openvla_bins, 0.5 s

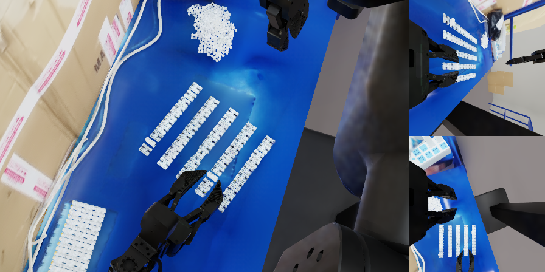R 149 -174 926, 14 38 91, -60 76 -23, 25. L 11 84 989, 55 -58 60, 80 58 -18, 29. Camera 987, 0 -29 -96

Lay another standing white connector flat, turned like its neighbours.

128 128 128 128 128 128 68 129 127 124 128 129 129 43
